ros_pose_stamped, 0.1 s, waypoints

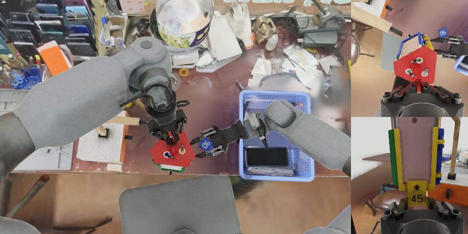R 328 -63 135, -18 95 -25, 98 19 0, 39. L 321 -9 373, -37 -8 -92, 21 -98 -1, 10. Camera 177 11 1228, 24 -4 -97, -18 -98 0
right_pose: {position: {x: 0.3278, y: -0.0632, z: 0.1347}, orientation: {x: -0.503, y: -0.609, z: -0.392, w: 0.471}}
right_gripper: {position: 0.0392}
left_pose: {position: {x: 0.3211, y: -0.0090, z: 0.3732}, orientation: {x: 0.975, y: 0.106, z: -0.193, w: 0.018}}
left_gripper: {position: 0.0099}

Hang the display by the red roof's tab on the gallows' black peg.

right_pose: {position: {x: 0.3274, y: -0.0626, z: 0.1307}, orientation: {x: -0.503, y: -0.609, z: -0.390, w: 0.473}}
right_gripper: {position: 0.0290}
left_pose: {position: {x: 0.3209, y: -0.0093, z: 0.3735}, orientation: {x: 0.974, y: 0.110, z: -0.196, w: 0.019}}
left_gripper: {position: 0.0000}
